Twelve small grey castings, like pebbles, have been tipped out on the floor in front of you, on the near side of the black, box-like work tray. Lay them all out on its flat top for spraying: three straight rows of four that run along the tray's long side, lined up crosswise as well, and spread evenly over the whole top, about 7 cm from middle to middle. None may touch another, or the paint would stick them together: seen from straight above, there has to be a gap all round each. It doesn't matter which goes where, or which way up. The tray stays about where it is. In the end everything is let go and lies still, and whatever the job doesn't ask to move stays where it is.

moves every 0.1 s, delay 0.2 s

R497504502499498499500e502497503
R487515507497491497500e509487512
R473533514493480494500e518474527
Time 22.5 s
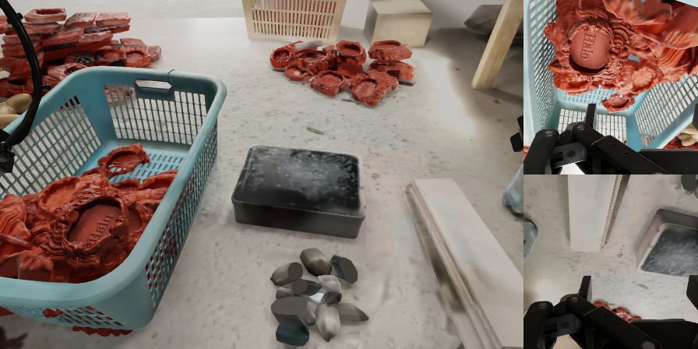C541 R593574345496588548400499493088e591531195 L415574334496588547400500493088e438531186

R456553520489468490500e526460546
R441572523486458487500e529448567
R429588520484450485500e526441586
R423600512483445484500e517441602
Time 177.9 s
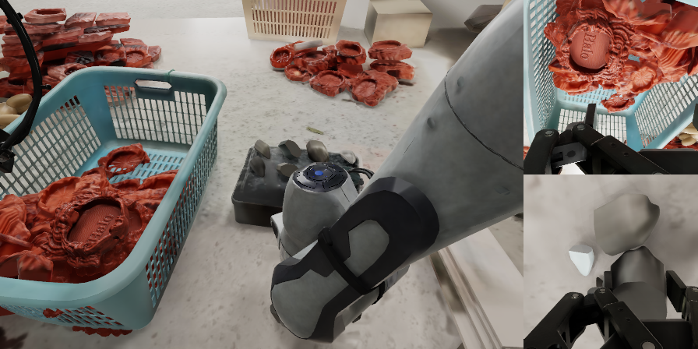C541 R519666335500600500455500411053e564511281 L415574334496588547400500493088e438531186

R501500498500500500460
R501499498
R501500498
R501500498
R501499498
R501494498
R501489498
R501479498
R501468498
R502455498
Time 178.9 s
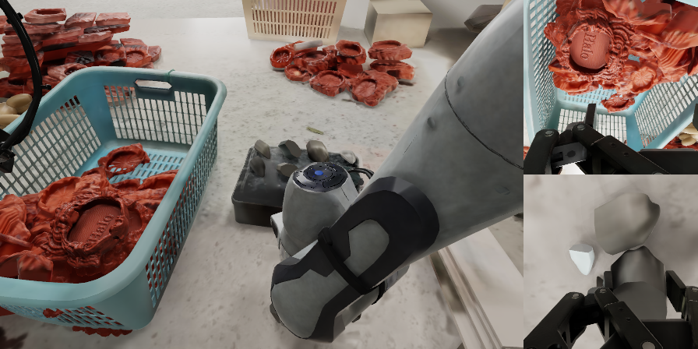C541 R519666335500600500455500411052e565510280 L415574334496588547400500493088e438531186

R502444498
R503439498
R504438498
R505453499
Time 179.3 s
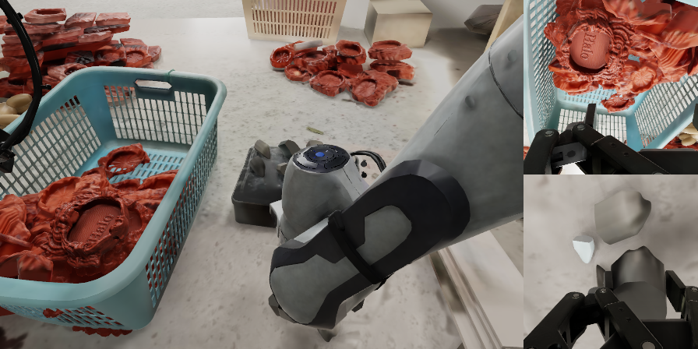C541 R518657335499600499455499411052e570508275 L415574334496588547400500493088e438531186

R506470500
R507484500
R508494500
R508497500500501497490
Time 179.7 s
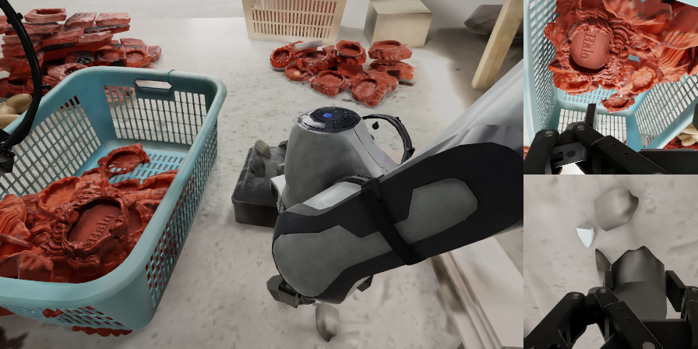C541 R517644335498600500456499410052e578505267 L415574334496588547400500493088e438531186

R507496501500501497490
R506495502
R505495503
R503495503
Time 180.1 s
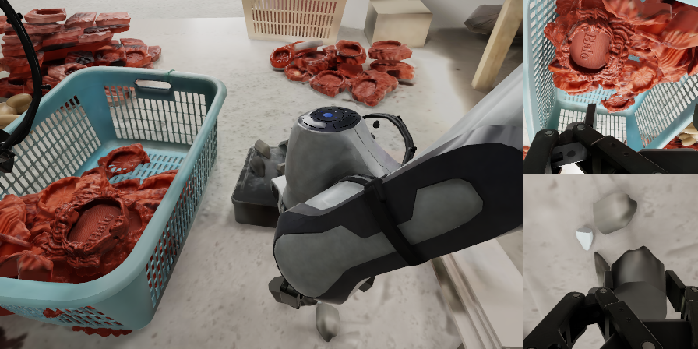C541 R518644334499600499456498410052e578504266 L415574334496588547400500493088e438531186

R501495502
R499497501
R499498501
R498500500
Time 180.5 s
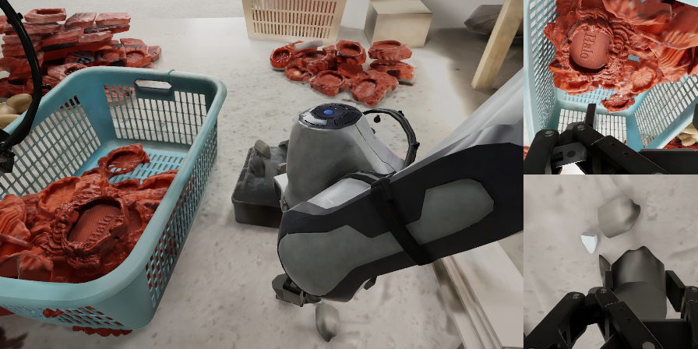C541 R520643335500600500455500411052e579504265 L415574334496588547400500493088e438531186

hold
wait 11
R497495511500507500490
R494489520500514500490
R491484532500519500490
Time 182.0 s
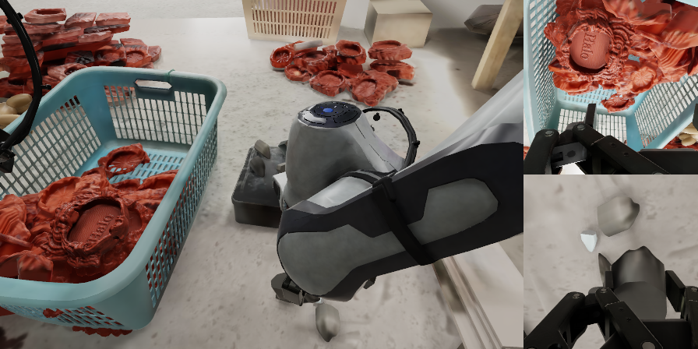C541 R519643335500600500454500411051e579504265 L415574334496588547400500493088e438531186

R489481541500521500490
R492487536500517500490
R492490539500515499490
R491492540499515499490
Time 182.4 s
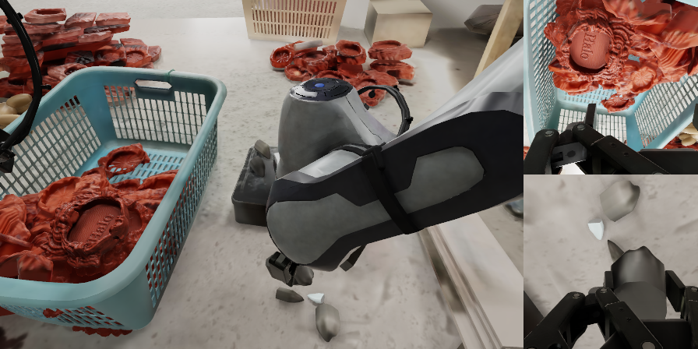C541 R516637342499600500439500420051e578504267 L415574334496588547400500493088e438531186

R490491541499515499490
R488492546499515500490
R487493549499515500490
R486495551499516500490
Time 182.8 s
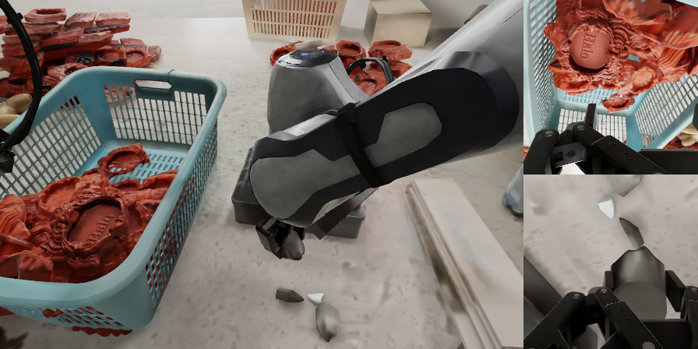C541 R513633352500600501428500431051e575506271 L415574334496588547400500493088e438531186

R489498539499512500490
R487501539499512500490
R486502540499512501490
R484502545499514501490
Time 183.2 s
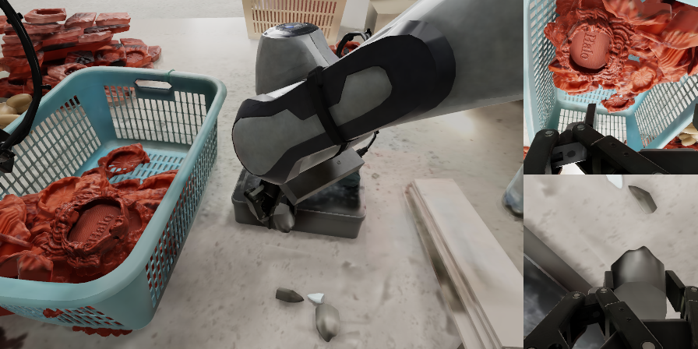C541 R509630365501600501419501442051e570508278 L415574334496588547400500493088e438531186

R487502537498511501490
R486504539498512501490
R484505541498513502490
R482505545498515503490
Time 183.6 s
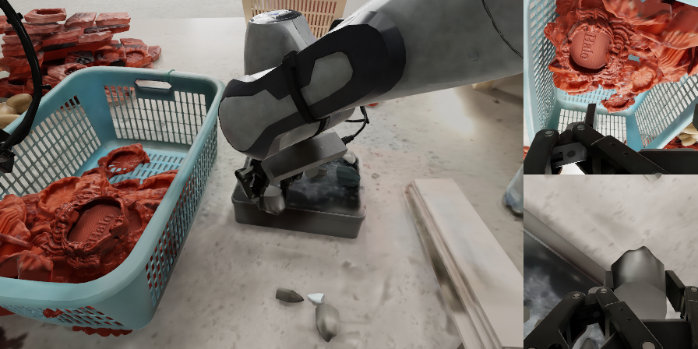C541 R506630375502600502412503452051e565512285 L415574334496588547400500493088e438531186

R481508548498517503490
R480511549498519503490
R481512541498517504490
R482518533497511504490
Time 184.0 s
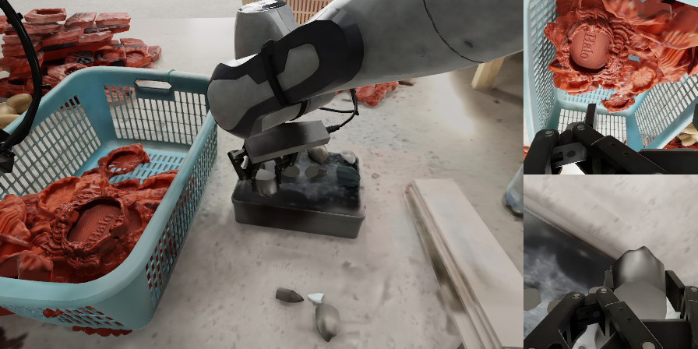C541 R503630387503600502406504466051e560517292 L415574334496588547400500493088e438531186

R485522525497506504490
R487523519497503504490
R490518513497502504490
R491516508498502504490
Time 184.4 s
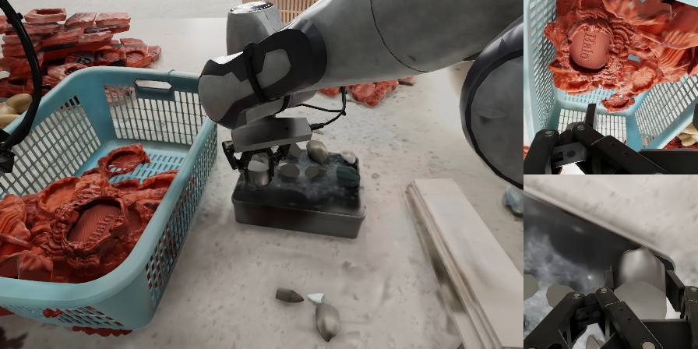C541 R500634397504600502403504476051e555524299 L415574334496588547400500493088e438531186

R492514505498501505490
R493513503498501505490
R493513503498501505490
R493512503499501505490
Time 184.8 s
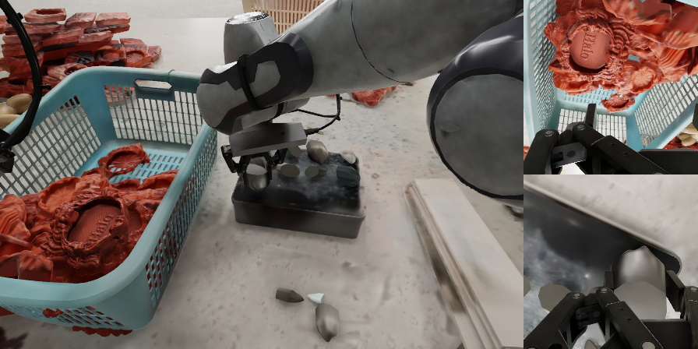C541 R499638399505600501403505476051e552527302 L415574334496588547400500493088e438531186

R492513504499501505490
R492514504499501506490
R492514504499501506490
R492511504499501506490
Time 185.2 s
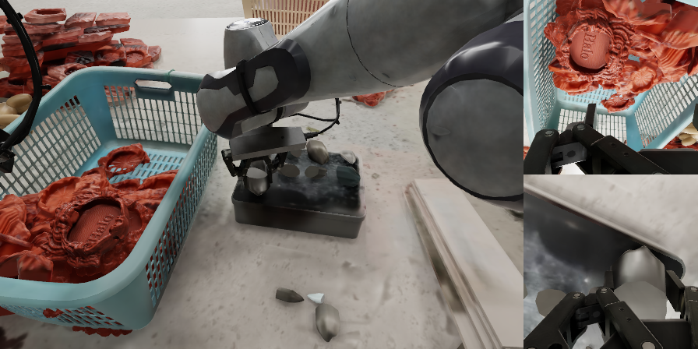C541 R499641399505600501403505476051e552528303 L415574334496588547400500493088e438531186

R493508504499501505490
R492505504499501505490
R492504503500501506490
R493504503500501506490
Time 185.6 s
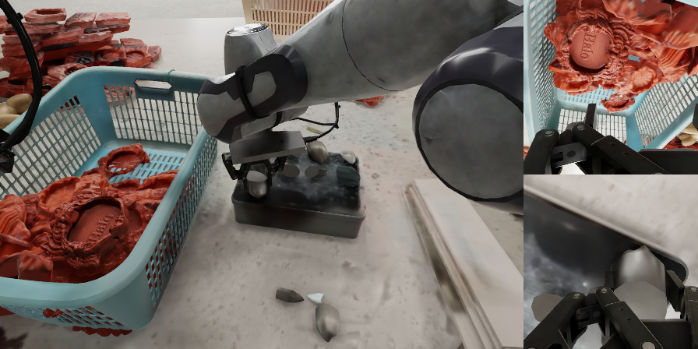C541 R499643399505600500403505477051e551529304 L415574334496588547400500493088e438531186

R493504502499501505490
R495504502499500504490
R497504501499499503490
R497502501
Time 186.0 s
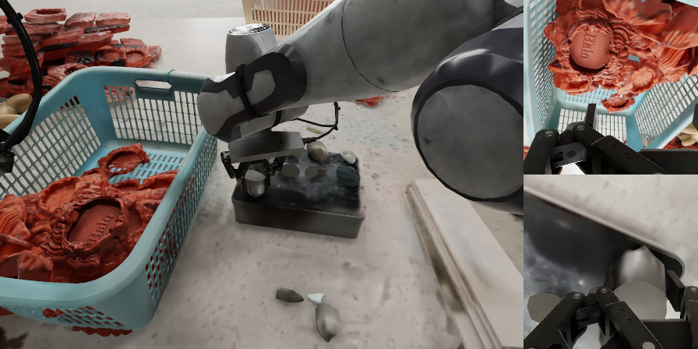C541 R498643399503600500402503478051e551529304 L415574334496588547400500493088e438531186

R498501500
R498499500
R498499500
hold
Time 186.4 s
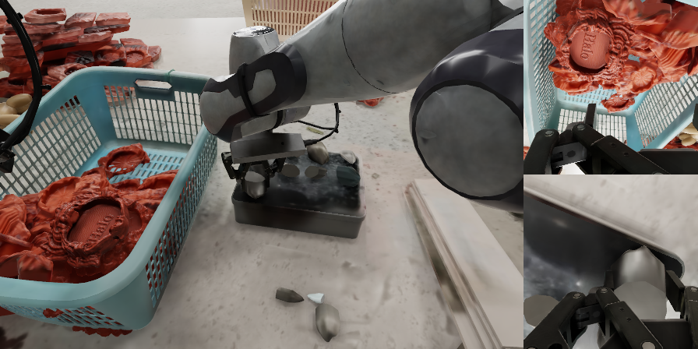C541 R498644400500600500402500478051e551530305 L415574334496588547400500493088e438531186

hold
hold
hold
hold
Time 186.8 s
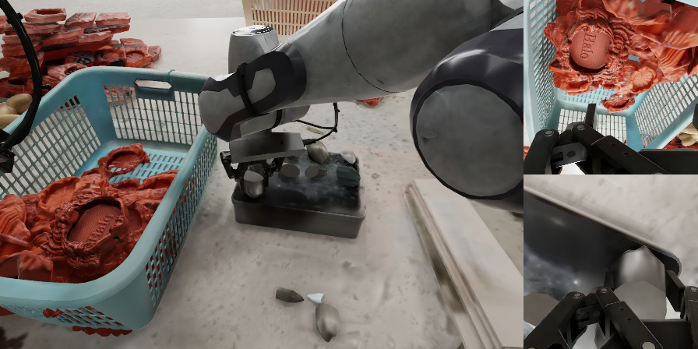C541 R497644400500600500403500477051e551530305 L415574334496588547400500493088e438531186

R501500499500500500525
R501500499500500500525
R501500499500500500525
R501500499500500500518
R501500499500500500506
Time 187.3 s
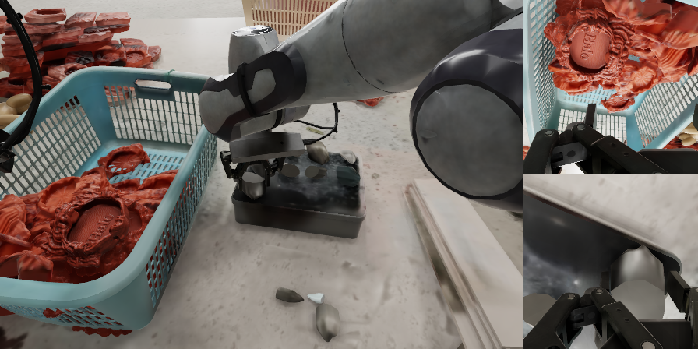C541 R497644400500600500403500477064e551530305 L415574334496588547400500493088e438531186

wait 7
R500491499
R500483499
R500469499
R501457499
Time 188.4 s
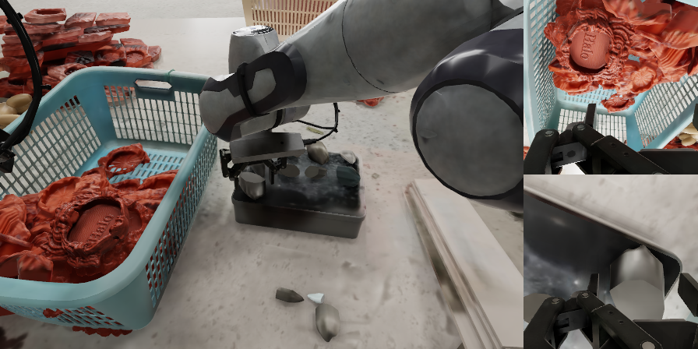C541 R497644400500600500403500477076e552530304 L415574334496588547400500493088e438531186

R505454492
R509456485
R516472472
R523487461
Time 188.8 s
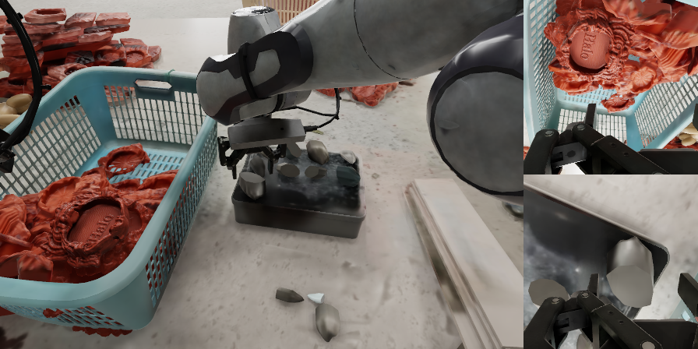C541 R496635400499600500403499477076e553527302 L415574334496588547400500493088e438531186

R524498458
R525503454
R526504453
R527504451502500498500
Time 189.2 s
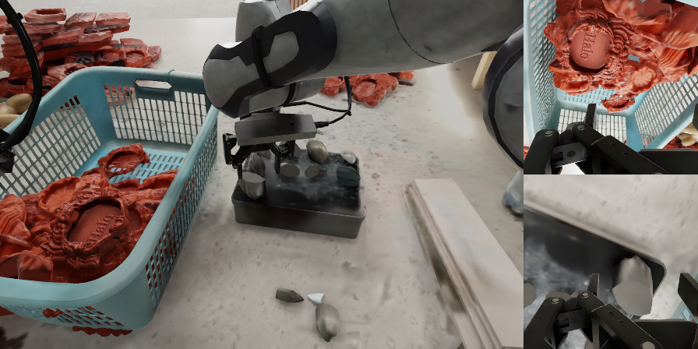C541 R500631392498600498403498477076e557521297 L415574334496588547400500493088e438531186

R523501461503500498500
R524500460503500498500
R525499459503500497500
R528501456503500497500
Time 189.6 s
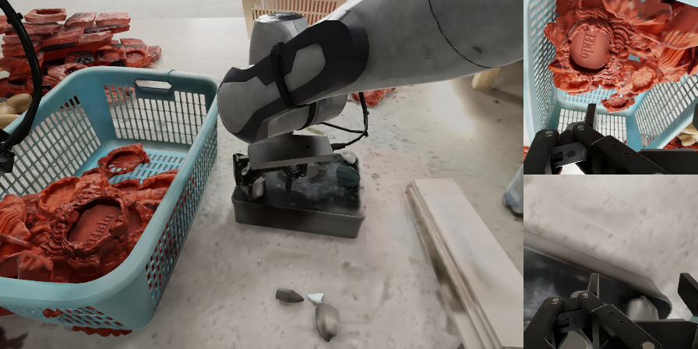C541 R506634380498600497403497477076e562515290 L415574334496588547400500493088e438531186

R524500464503500497500
R525500463504503497500
R526500462504506497500
R527501458504508497500
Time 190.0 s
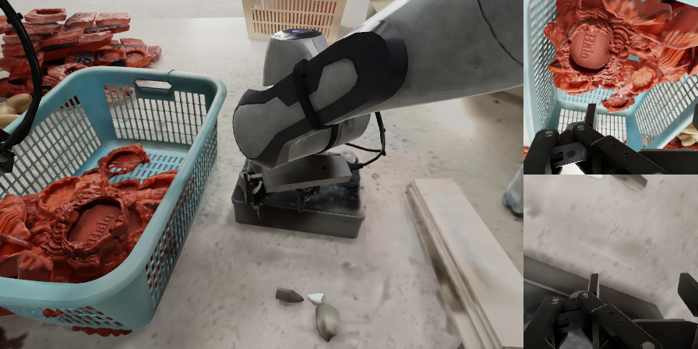C541 R511636370498600497403497477076e567511283 L415574334496588547400500493088e438531186

R523499465503507497500
R524499463503507498494
R524499463504508498494
R526501459504509498494
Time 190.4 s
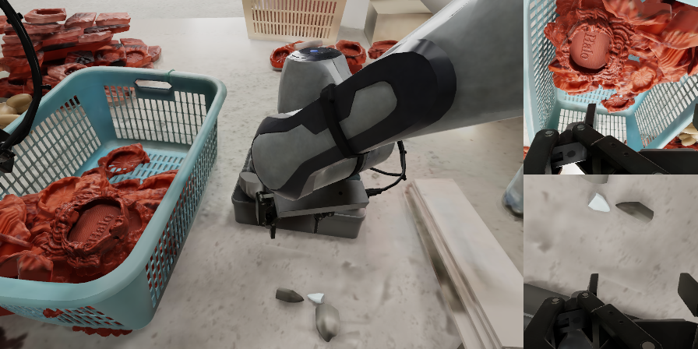C541 R517638359498600497402498482075e572508277 L415574334496588547400500493088e438531186

R522500466504507498500
R521503464504507498500
R521506464504508498500
R521509463503509498500
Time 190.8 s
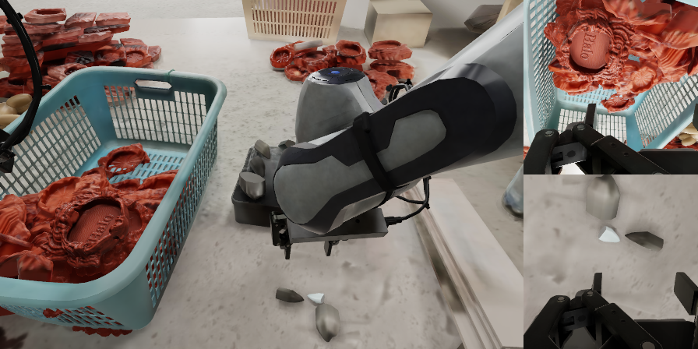C541 R523640349499600497401498490069e577505271 L415574334496588547400500493088e438531186

R516506471503506499500
R513506476503506499500
R510506481504506499500
R509507483504507499500
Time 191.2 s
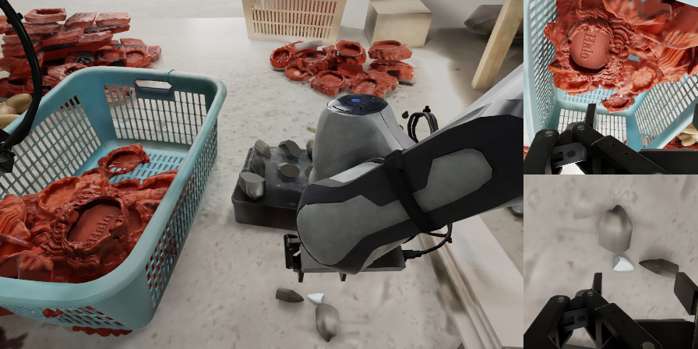C541 R528645340499600497400499497069e580504267 L415574334496588547400500493088e438531186

R508507484504506499500
R506504487503505499500
R505502491503505499500
R503501493503505499500
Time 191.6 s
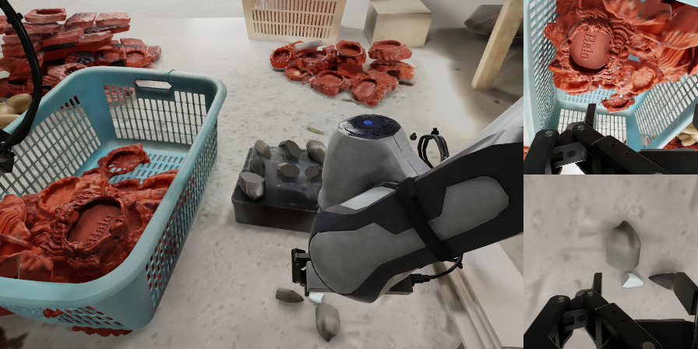C541 R531649335499600497400499503069e581504266 L415574334496588547400500493088e438531186

R502501495503505499500
R502502495503505499500
R502503495503505499500
R501503496503505499500
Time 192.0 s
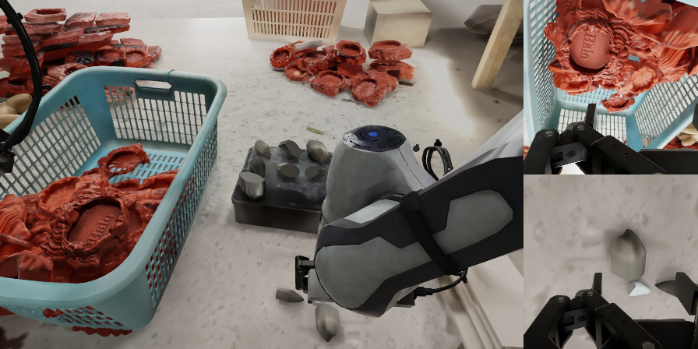C541 R532651333499600497400499507069e581504266 L415574334496588547400500493088e438531186

R501502497503504499500
R500500499503502498500
R500499500503501498500
R500498501502501498500
